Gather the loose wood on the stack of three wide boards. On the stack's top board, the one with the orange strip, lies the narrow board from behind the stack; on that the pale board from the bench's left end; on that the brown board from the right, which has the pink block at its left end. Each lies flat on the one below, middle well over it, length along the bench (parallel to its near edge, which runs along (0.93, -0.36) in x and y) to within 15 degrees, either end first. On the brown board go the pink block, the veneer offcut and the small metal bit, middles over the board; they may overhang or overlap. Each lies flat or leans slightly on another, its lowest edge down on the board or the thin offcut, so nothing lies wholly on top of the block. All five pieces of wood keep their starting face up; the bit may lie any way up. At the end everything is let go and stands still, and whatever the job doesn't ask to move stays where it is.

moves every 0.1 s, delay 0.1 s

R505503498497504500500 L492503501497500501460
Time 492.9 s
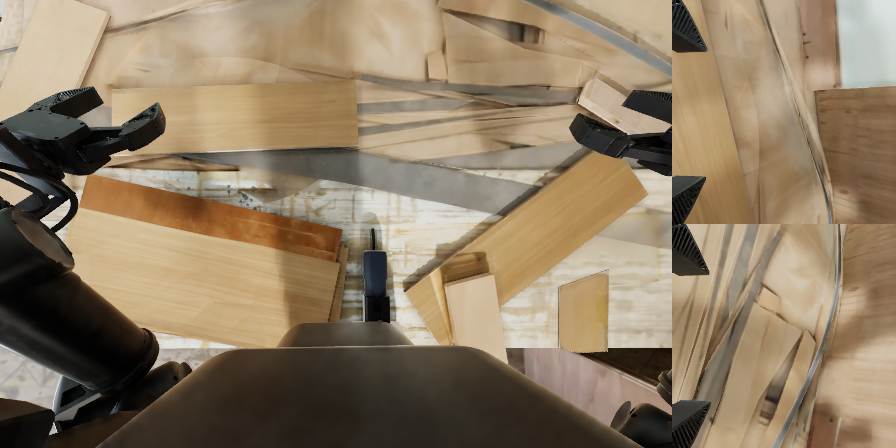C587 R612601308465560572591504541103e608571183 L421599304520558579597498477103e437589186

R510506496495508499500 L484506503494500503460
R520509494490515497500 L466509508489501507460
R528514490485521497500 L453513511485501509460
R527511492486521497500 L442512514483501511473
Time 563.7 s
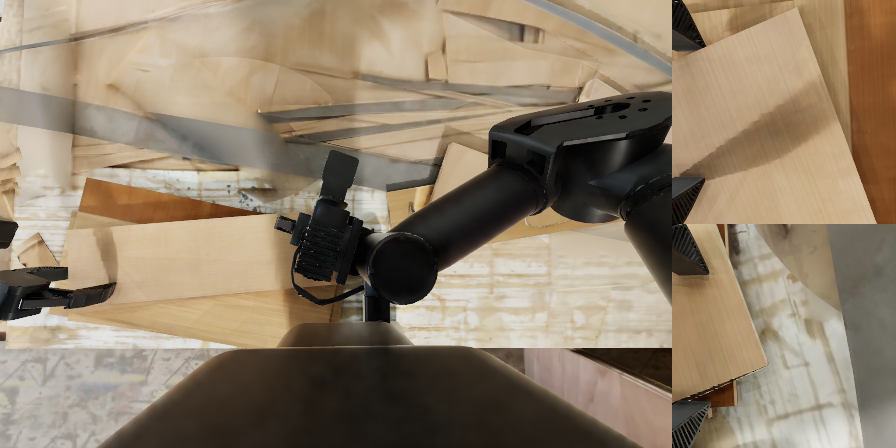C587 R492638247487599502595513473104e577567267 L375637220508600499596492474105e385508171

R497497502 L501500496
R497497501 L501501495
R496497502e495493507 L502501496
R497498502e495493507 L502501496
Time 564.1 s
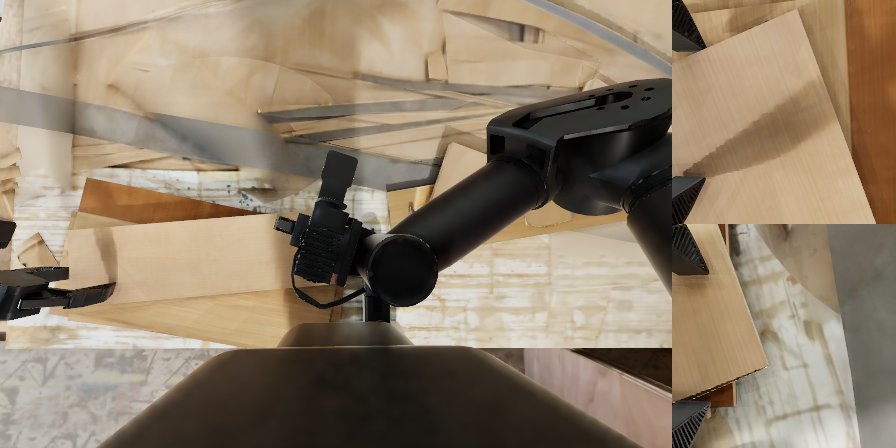C587 R491637247487599503596513473104e576566269 L375637220509600499596491474104e385507171

R497498502 L502501496
R497498502 L502501496
R497498501 L502501496
R498499501 L502500497
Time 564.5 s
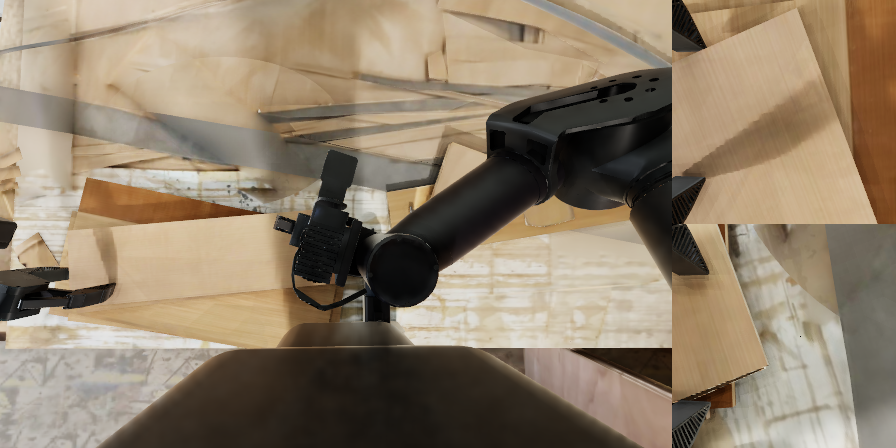C587 R491637248487599504596513474104e576564270 L375637219509600498596491474104e385507172

R498499501 L502500497
R501497502 L499498496
R504495502 L497496496
R508481504 L493482498
R513470504e505474518 L490469498
R525467507e515465519 L504465500500498502500
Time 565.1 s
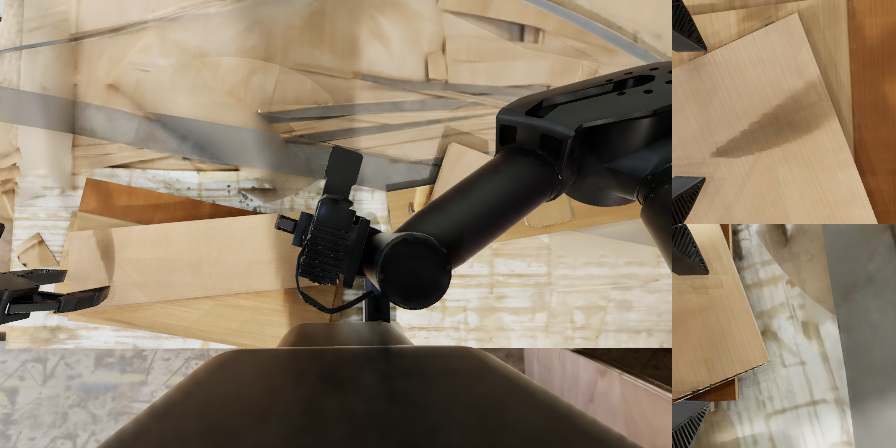C587 R493632248486599503595514474104e579561271 L375633219511599498596489473104e387505170

R535469510 L521468502500497500500
R553484512502500498500 L543480509500497498500
R564496513502500497500 L555492513500496498500
R572502512501501497500e577460471 L564497520502497496500
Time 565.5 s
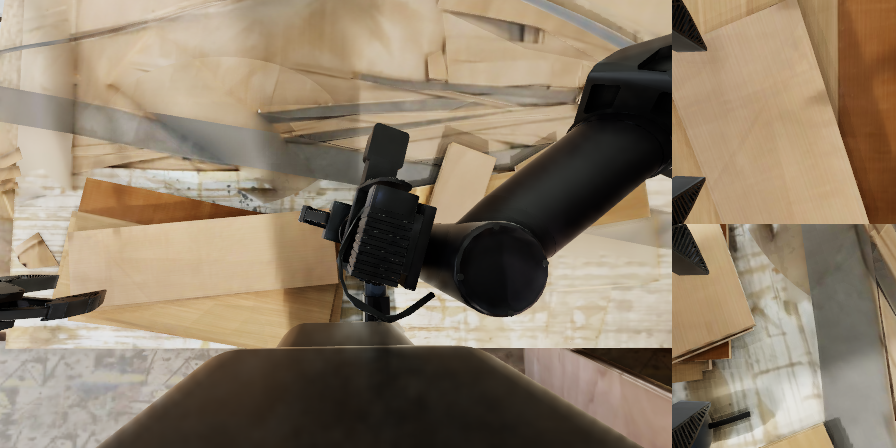C587 R508622252485599505596515476104e593548273 L388623219513599496597486479104e390502166

R572502513501501497500 L564498521502497496500e491518509
R573502514501501497500 L564499520502496496500e487515516
R572502515501502498500 L564499517501497496500
R572502515502503498500e554471408 L565500516501497495500
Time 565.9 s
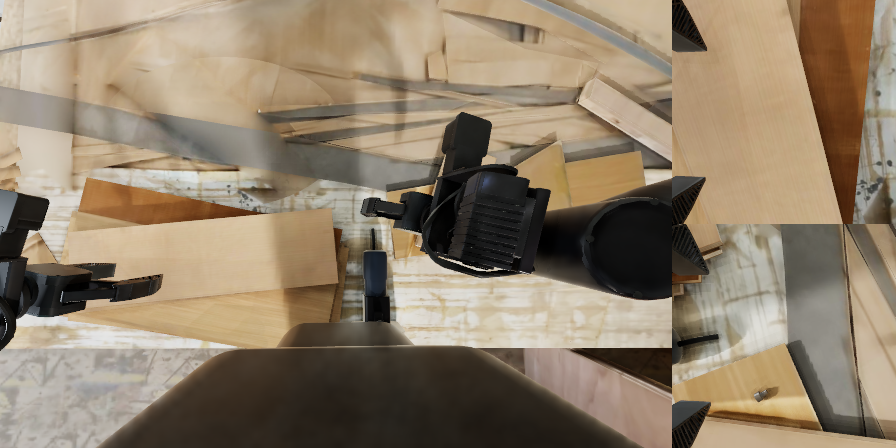C587 R538623257487599506597514478104e625531250 L418622227520598499597480487104e385509172

R572502516502503498500e538481404 L566500516501497495500
R572502516502504498500 L566500514500497495500
R570501518502504498500 L567500512500497495500e482514552
R570501517502503498500 L568500511499498495500e485518561
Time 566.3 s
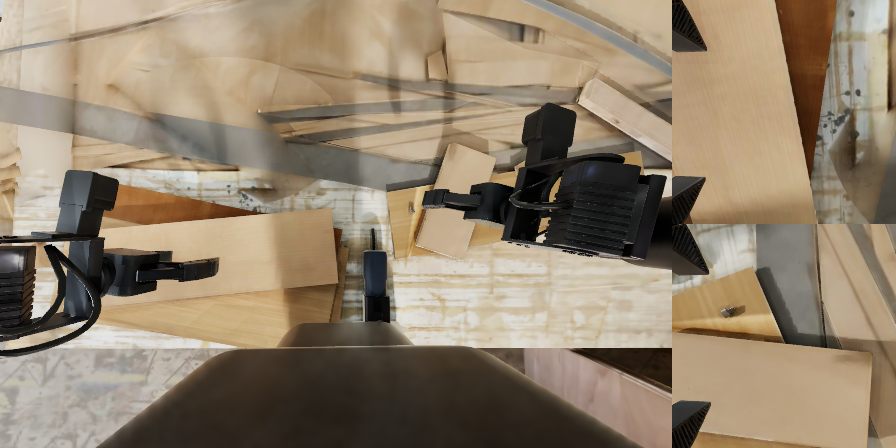C587 R563624262489599508597513479104e638524220 L442622235526597502597475493104e379515184

R570500518503503499500 L569500503497499495500
R569500517502503499500 L569500506499498495500
R569500516502503499500e498487482 L570500506499498494500
R569500516503502499500e499485491 L571500505498499494500
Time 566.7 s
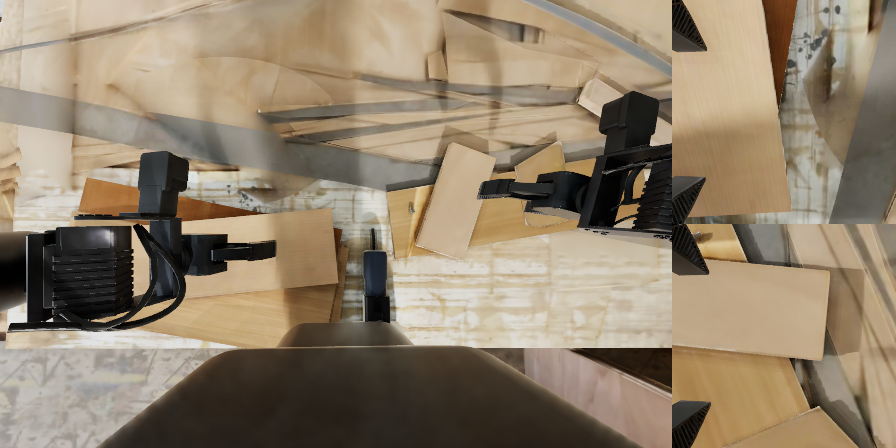C587 R590624269490599511597512479104e638522202 L469622242531595504595468500104e376527211

R570503510 L571500506498499495500
R569503510500502499500 L571500506499499495500e542557563
R568501513502502499500 L571500507500498494500e549559548
R566500515502502499500 L572500505499496494500
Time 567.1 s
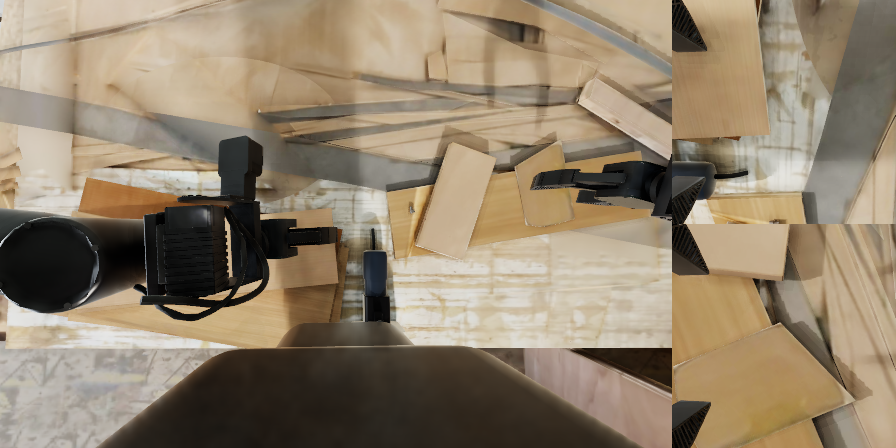C587 R622626274492599513597511480104e638518201 L500622248538592506592461506104e391548242

R565500515502502499500e502494515 L571500506499497495500
R565500516e503494519 L572499509499498494500
R566503511501501499500 L571499511499497494500e562539515
R565503512 L567499511500496495500e560535507
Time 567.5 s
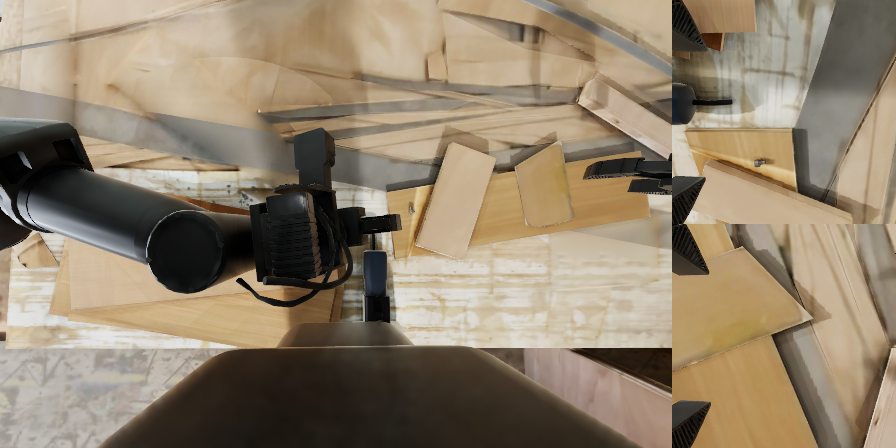C587 R649626280493599516598510480104e638517208 L527622253544589508589455511104e414565255

R564502512502501500500 L565499509499495495500
R561502513 L548499506499497497500
R559502512502501499500 L532499505500499498500
R542502510 L514501503
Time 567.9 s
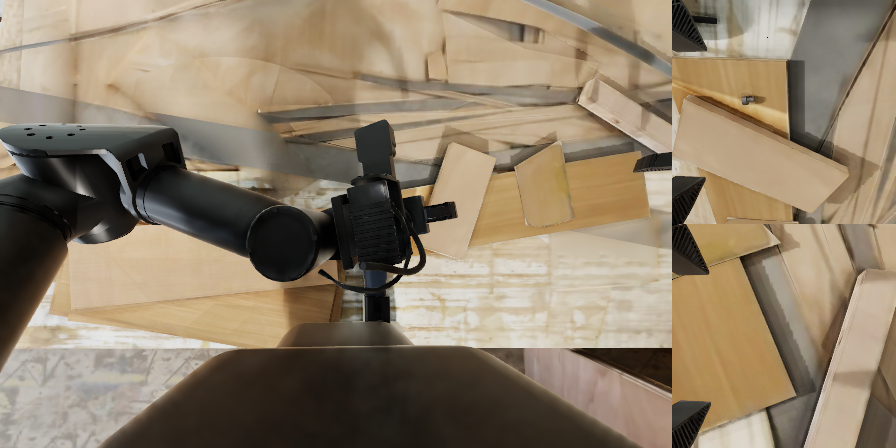C587 R672626285494598518598510481104e639519217 L546621256549587509586451515104e431573258

R528503505 L504501502
R513502503
R503501502
hold
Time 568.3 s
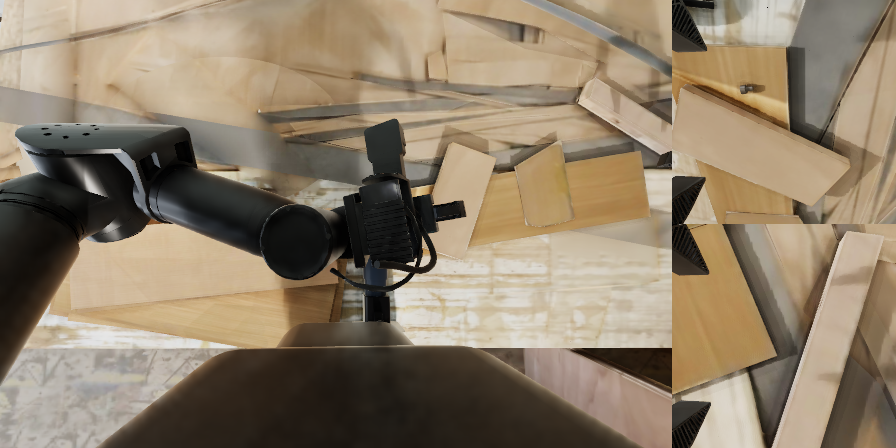C587 R682626287495598518598509480104e638522224 L549621257549587509585450515104e433573258

hold
hold
hold
hold
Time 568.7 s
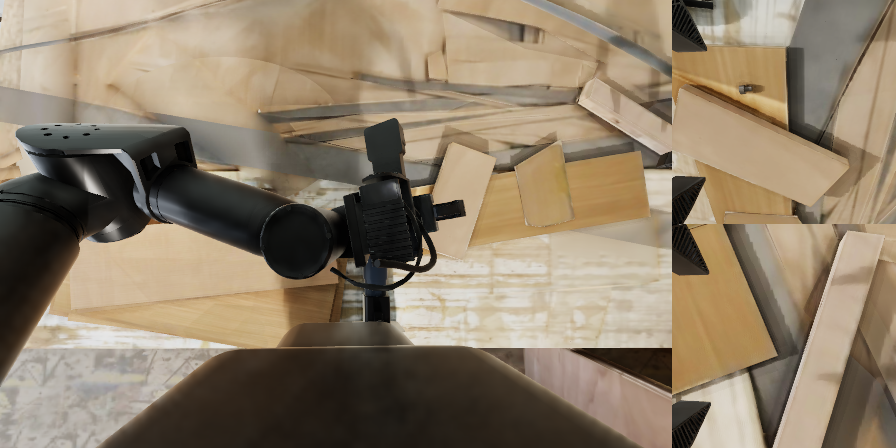C587 R682626287495598518598509480104e638522224 L549622257549587509585450515104e433573258

hold
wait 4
R500506503 L500506501
R501512506 L499512502
R502526510 L497526503
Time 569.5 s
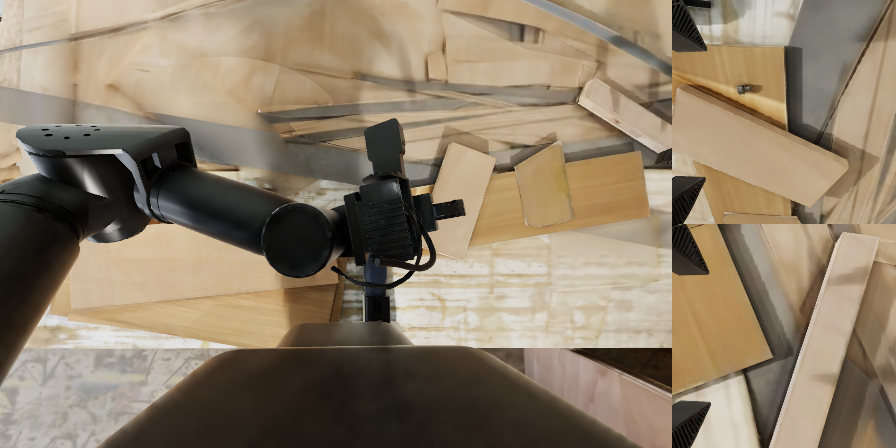C587 R682628289494598519598510480104e637523227 L549623258549587510585450515104e433573258

R503535513 L497537504
R501539510499499499500 L496540503
R502538506 L497538502
R499529499 L501528501e503510489
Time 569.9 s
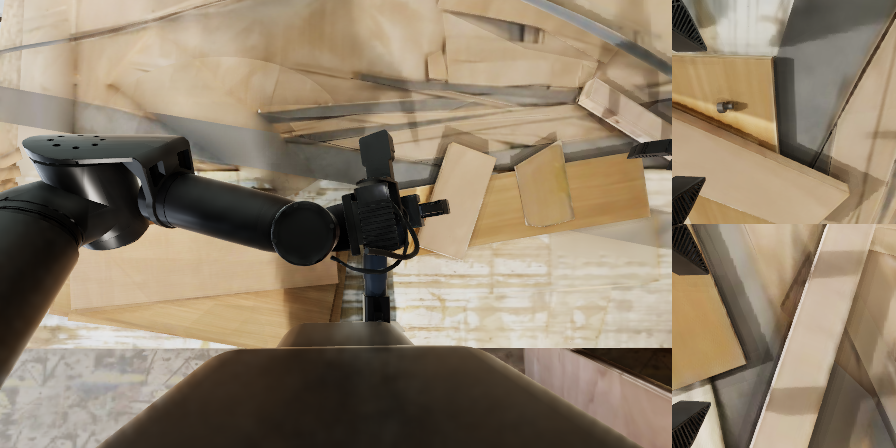C587 R682640296494598521598510481104e633530237 L548636260549586510585450515104e432575255

R494521495 L504519500e506510490
R491511495499500501500 L511507500
R486506497 L513500501500499499500
R487503499500500502500 L513494501500500497500
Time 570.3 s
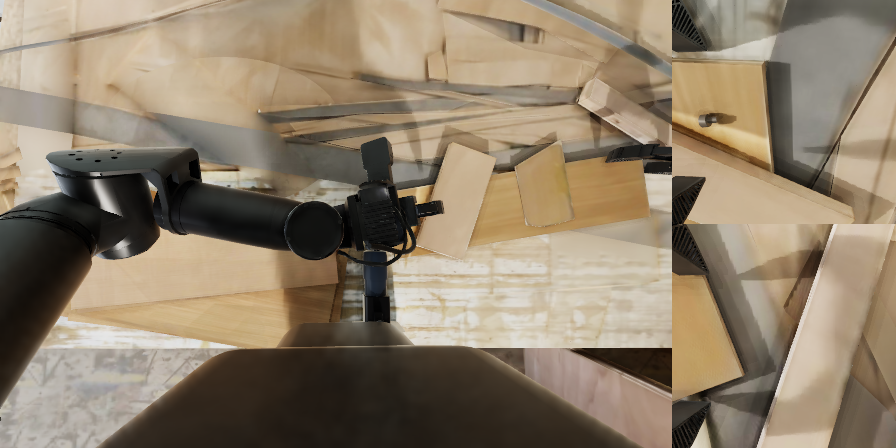C587 R680647296495598520598509481104e631534240 L551643260548587510585451516104e434578253

R484502501500499504500 L511492501501500496500
R480503505500499506500 L513489502501500495500
R476504506500499506500 L515486503502500495500
R476499506500499506500 L516479503502500494500
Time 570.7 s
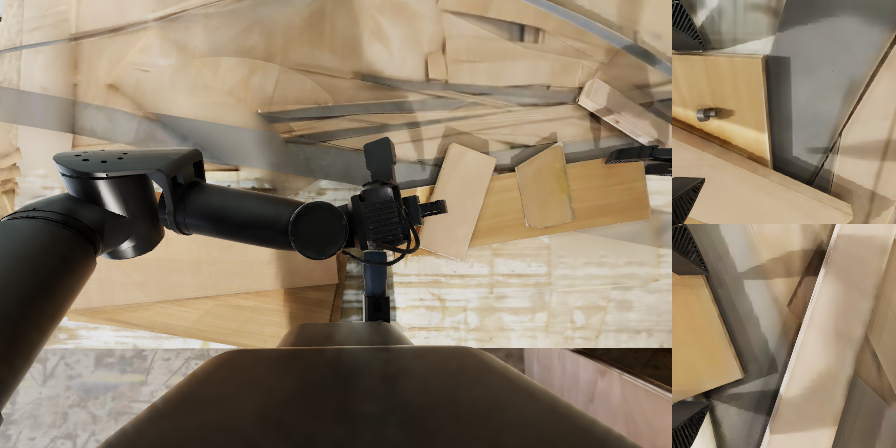C587 R680647295495598520598509480104e632533239 L551643260549587510585450516105e435578253

R476492506501499507500 L516473503502501494500
R478482505501498506500 L517461504502501494500
R478475505500498506500 L515454508503500494500e503499502
R480470507501499506500 L515449510504500493500e503499502
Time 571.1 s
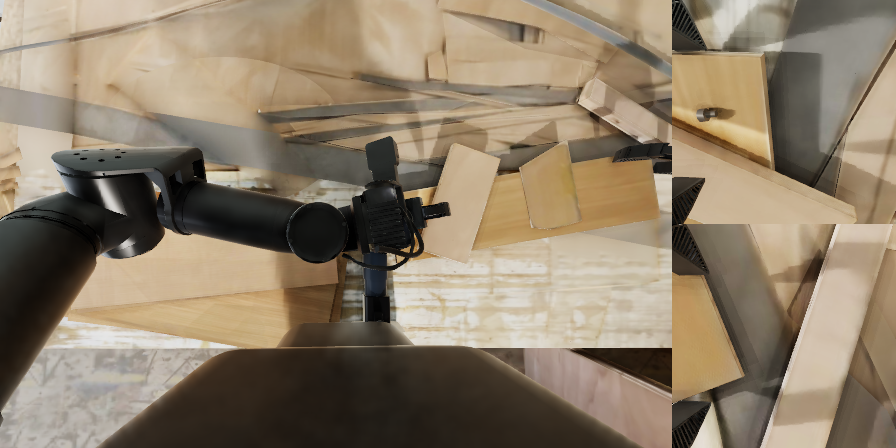C587 R680641295495598519598509481104e634530236 L551638259548587508586451516105e435578253

R479469508501499506500 L515450508503499493500
R478470507501499506500 L514452506502500494500
R479470508502498505500 L514452507503500494500
R481478507501498505500 L515459508503500494500
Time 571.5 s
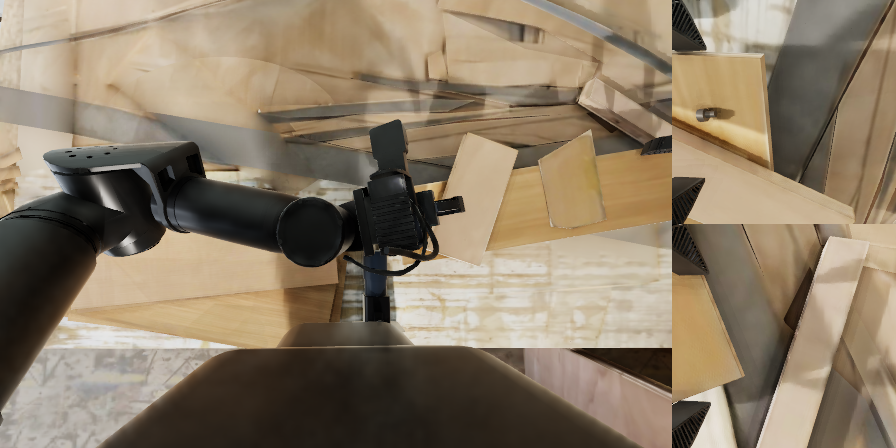C587 R679627295495598520598509481104e636524230 L551624259548587509586451517105e436577254

R481486506501499506500 L515467508503500494500
R479494505501499506500 L513476507503500494500
R479499504500499506500 L513480507503500494500
R479501504500498506500 L512483507503500494500
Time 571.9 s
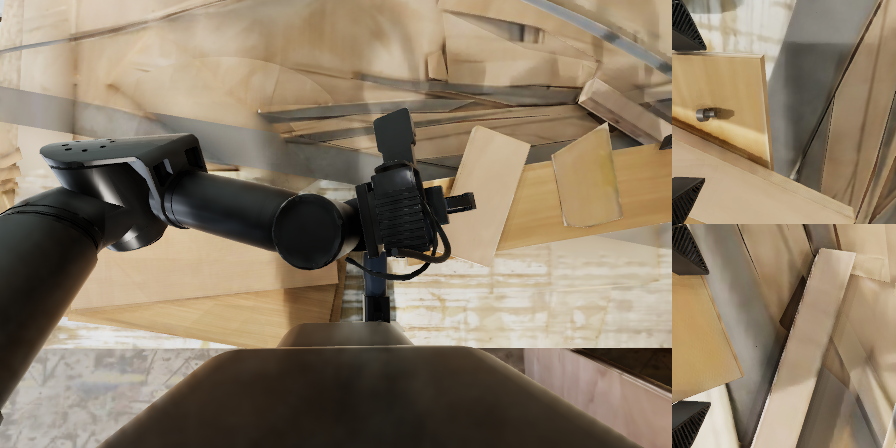C587 R680623295495598521598509480104e637522228 L551620259549587509585451516105e436576255

R479502504500498506500 L512483507503500494500
R479502505500498506500 L512483508503500494500
R479502505500498506500 L513483508503500495500
R479502505500499506500 L513483508503500495500
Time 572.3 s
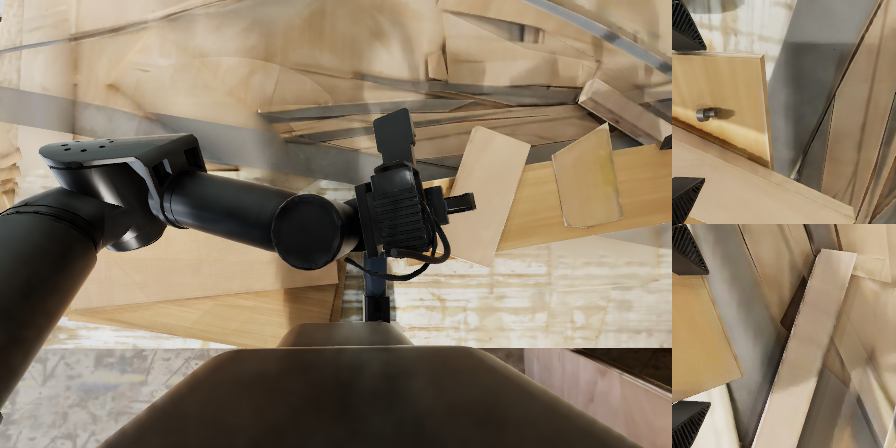C587 R680623295495598520598509481104e637522228 L551620259549587509585451516105e436576255

R480502504500499505500 L513483508503500494500
R480502504500499505500 L513484508503500494500
R479502504500498506500 L512484508503500494500
R479502504500498506500 L512484508503499495500
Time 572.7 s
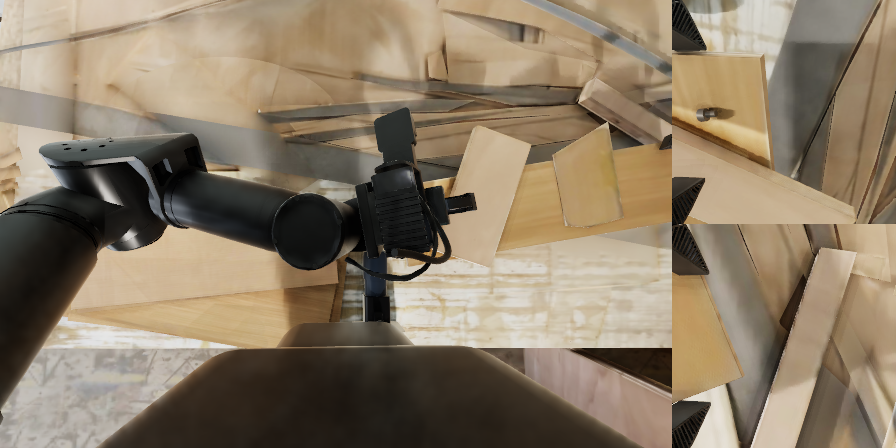C587 R680623295495598520598509480104e637522228 L551619259549587509585450516105e436576255

R479502504500499506500 L512484508503499495500
R479502504500499506500 L513484507503500494500
R479502504500499506500 L513484506503500494500
R479502504500499506500 L513484506503500494500
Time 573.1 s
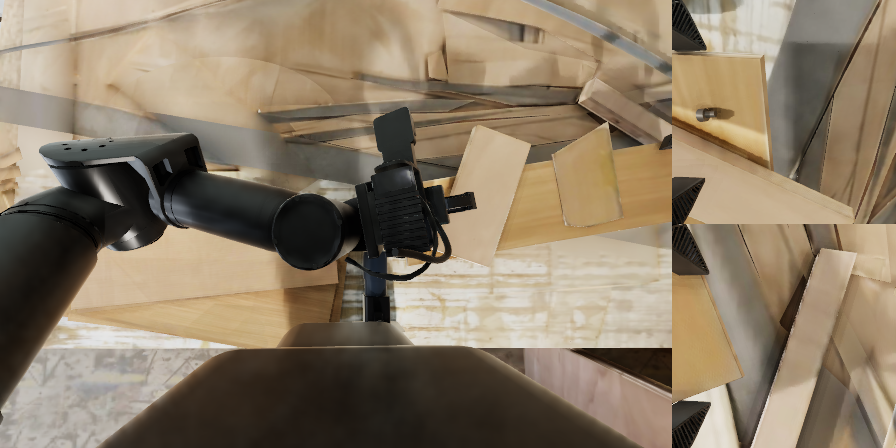C587 R680623295495598520598509481104e637522227 L551619259549587509585451516105e435576255

R473502503500499506500 L507484506503500494500
R467502501500499506500 L501484505503500494500
R454501498499498507500 L488485502503501495500
R444501495499498507500 L478485500502501495500
R430501494499498507500 L465487499502501495500
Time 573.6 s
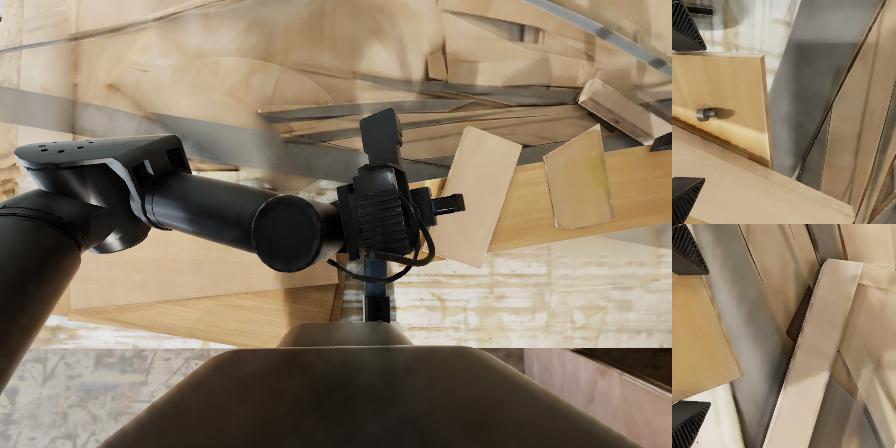C587 R673623294496598520598508479104e638521223 L545619258549587509585451516105e429575254

R421500490498498507500 L456488497502501495500
R416500488497497508500 L451489496502500495500
R415500486497496508500 L451489495502500495500
R414501485497496508500 L450489495502501496500
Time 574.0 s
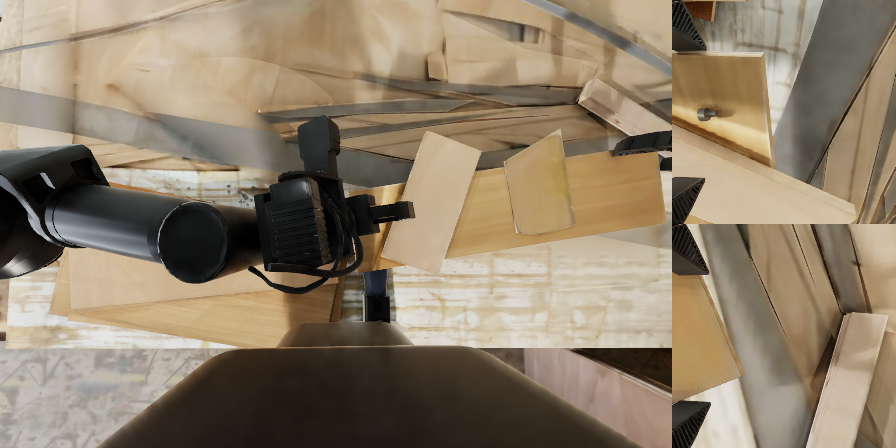C587 R652623290496598518597508478104e639518214 L523618255549587508585450515105e407567246

R413501484497497508500 L450489495502501496500e443459459
R413501483497497508500e499491492 L449489497502500496500e447451454
R413502480496496508500e500490495 L449490496502500496500
R413503476495496507500 L449490494502500496500
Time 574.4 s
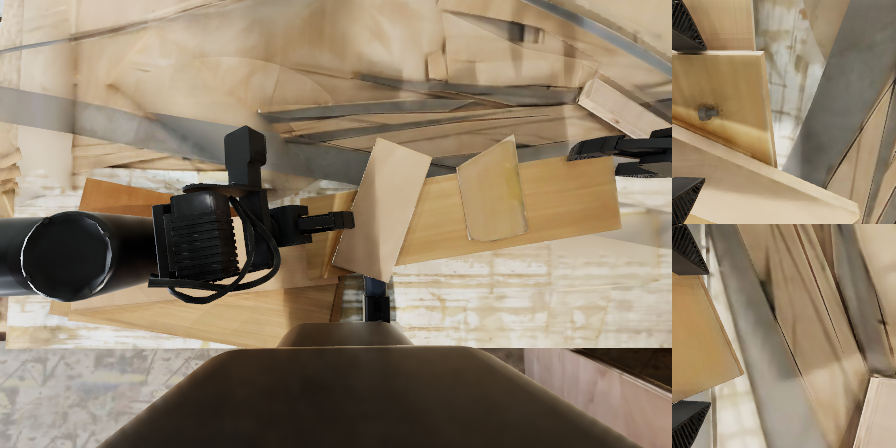C587 R628623286495598517597509477104e639516208 L500619251550586507585449513105e385548229

R412502477496496507500 L448490494501500496500
R411501477496496508500 L448490495501500497500
R412501476496496508500 L448491498502500497500
R411500476496496507500 L448491498502500497500
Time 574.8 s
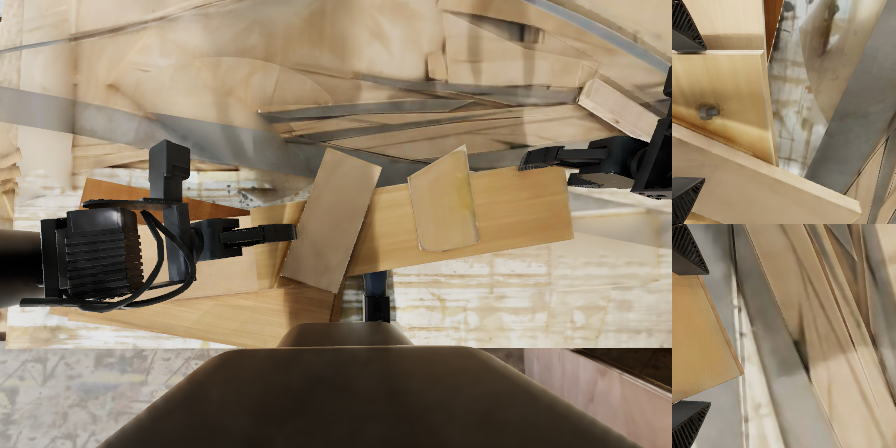C587 R604623281495599515597508476104e639516209 L475618245551586506585448513105e375522209

R411500474495496507500 L448492497502500497500
R412499474495496507500 L449492497501500497500e510453475
R413499474496496507500 L451492496501500497500e511459483
R414498475496495507500 L452494491500500496500
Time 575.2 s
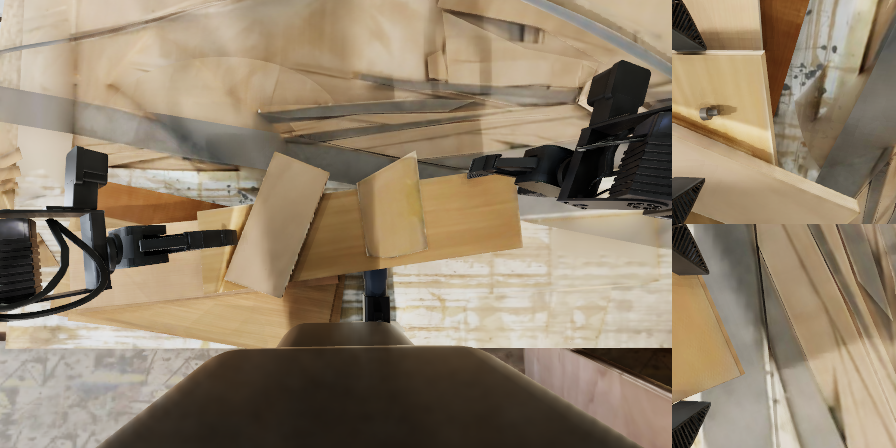C587 R575623275495599512596508474104e638522220 L446618243551586507585449511105e378501195

R415497475496495507500 L454494490499500495500
R416496477497496507500 L454494494500499496500
R418496476497496506500e478548545 L456494495500499496500
R419496476497495506500e469556542 L457494495500500495500
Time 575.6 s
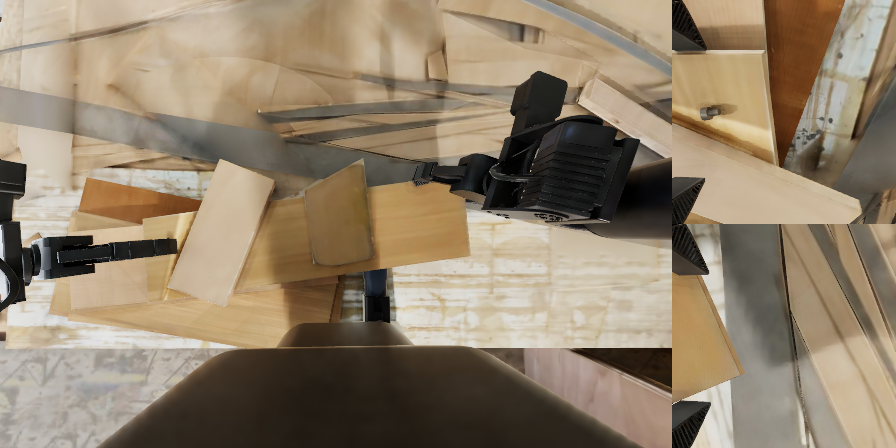C587 R553623271494599510596508474104e633532235 L424618239550586506585449511105e381493191

R419496477497496508500 L456496496501500495500
R422496479498496507500 L459497497501499495500
R425496482499497506500 L461497497500499494500e497501510
R431498483498497506500 L467500498500500494500e495505513
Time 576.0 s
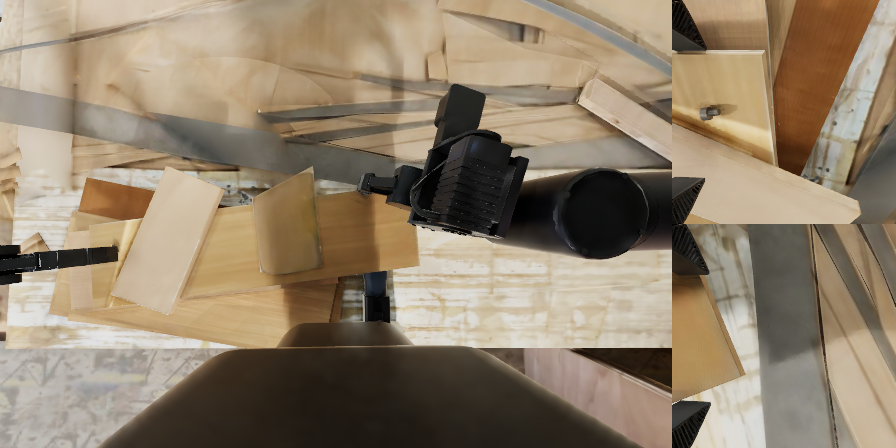C587 R525624265492599508596509474104e615553252 L395618235550586507586450511105e382492191

R435499485498498506500 L472503499501500494500
R443502489499498505500e451517528 L480506500501500494500
R447503490500497505500 L484508501501500494500
R456503493501498505500 L493509503501500493500
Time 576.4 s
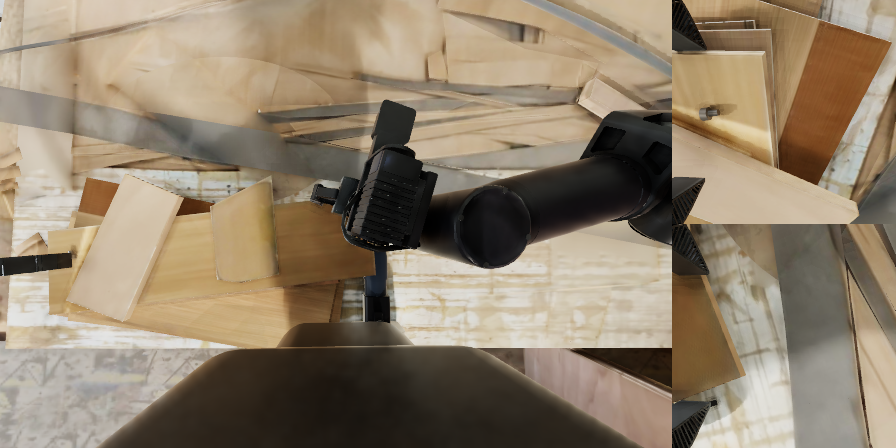C587 R506627260491599505596510474104e597563262 L377621232548587506587451510105e380495195

R461503493500498505500 L497510503501500493500
R469504493500499504500e473498516 L504510504501501493500
R474504493500499504500e477493518 L508510505501501493500
R482501500502498504500 L513508505501500494500
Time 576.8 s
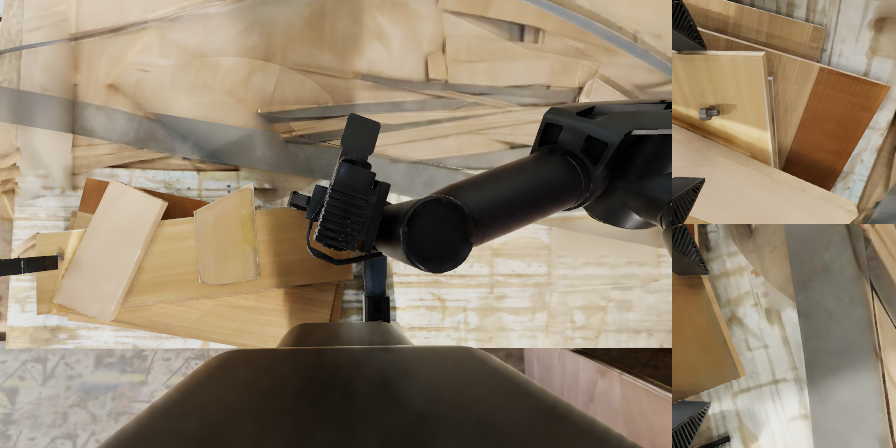C587 R499631257491599503596510473104e588565266 L369625230548587506587451510105e378499197

R487500500501498503500 L515506504501500495500
R491499499e493491510 L512504504501500496500
R494499499501499502500e493487513 L508503503501499497500
R497497500501499501500 L507502502501499498500
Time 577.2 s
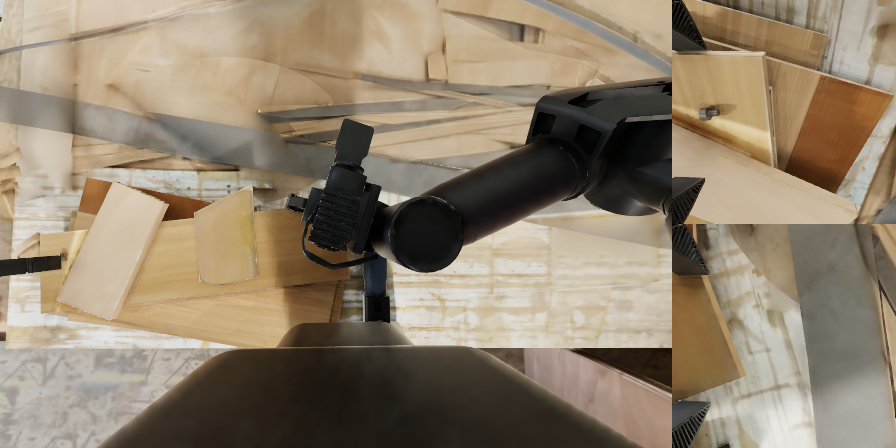C587 R498633257491600503596509473104e585562269 L368627230549587506586451510105e377502199

R498499499500499501500 L503501501
R498499499e494488511 L502500501500500499500
R499500499500500500500e492484514 L501500501
L502500501
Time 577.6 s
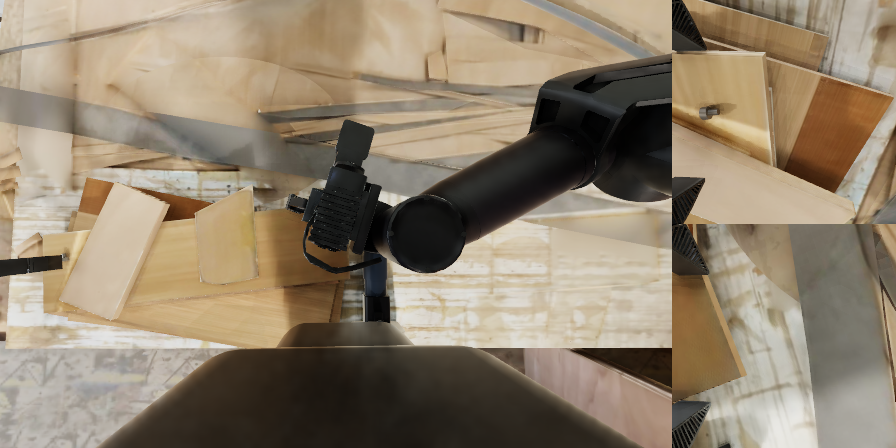C587 R498633257491600503596509473104e583559272 L368627230549587506586450511105e377502199

L502501501
L502501501
L502500501
L502500501
L502500501
L502500501
L502500501
L502500500
R502498500 L499499500
R505497501 L497498500
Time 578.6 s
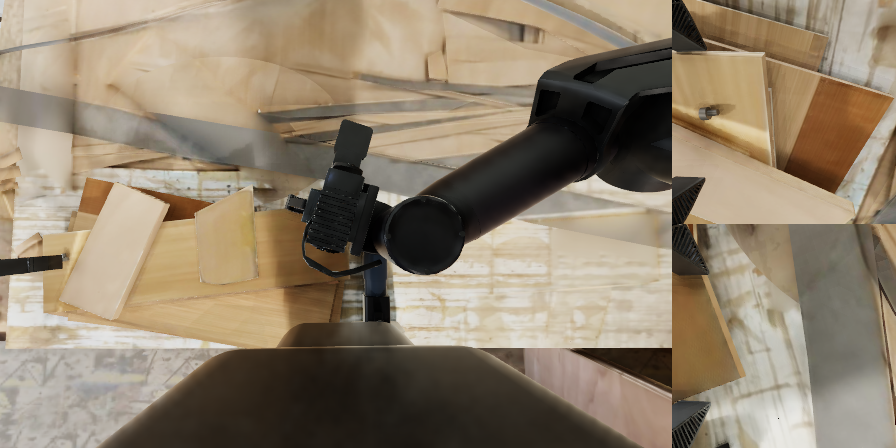C587 R498633256491600503596509474104e582555275 L368627230550587506586450511104e377502199

R508486502e505481509 L492486499
R512476503e505473513 L488475498
R509461505 L488461498
R507453504 L491452497
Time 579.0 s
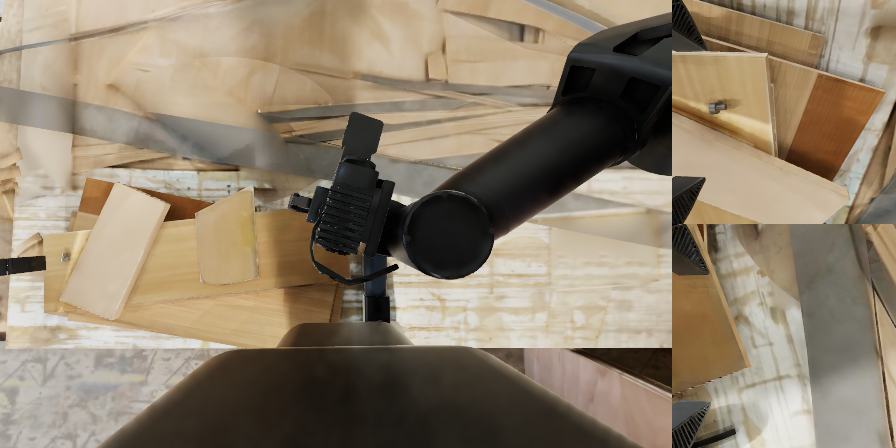C587 R502623256491600503596509474104e583549278 L366618230551586506585448511104e379498197

R502461504 L492460498
R501474504e498475510 L493473498
R502489502e497481508 L496488498
R500495504 L496496498
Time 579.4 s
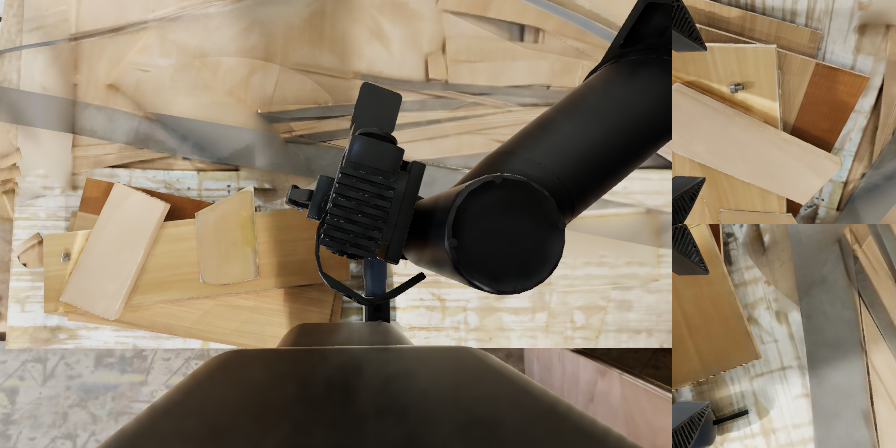C587 R502611257490599503596510474104e583542280 L365606230550586507585449511104e381490195

R502501501 L498500498
R502501500 L498500498
R502501500 L497499498
R502502500 L497499498
R502501500 L497500499
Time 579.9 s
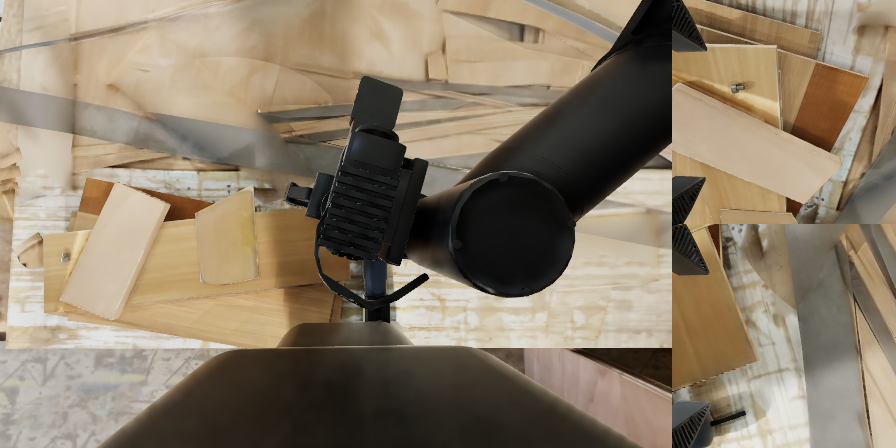C587 R502611257491600503596510474104e583540281 L365606230550586506586449511104e382490195

hold
hold
hold
hold
